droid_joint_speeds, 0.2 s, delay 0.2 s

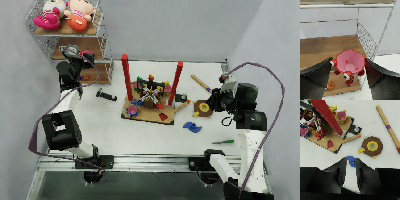R joints -5 52 72 -58 -22 -10, 232 -267 295, 77 30 -56, 31 -95 -8, 20. L joints 14 89 60 37 23 -4, 494 364 315, 98 -15 14, -15 -99 1, 75. Camera -160 31 953, 51 -2 -86, 1 -100 3

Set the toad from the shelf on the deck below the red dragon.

[0.00, 0.00, 0.00, 0.00, 0.00, 0.00, 0.77, 0.00, -0.57, -0.30, -0.55, 0.12, 0.07, 0.60]
